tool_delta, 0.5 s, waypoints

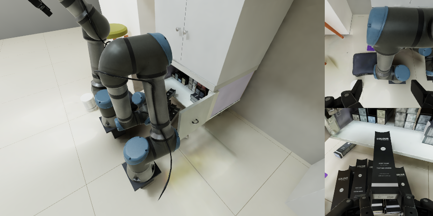R -14 733 781, 42 67 61, 82 0 -57, 46. L -496 148 735, 41 87 28, 57 0 -83, 87. Camera 938, 0 71 70, 100 0 0

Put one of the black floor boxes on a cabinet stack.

R623426623486500512459 L500500500
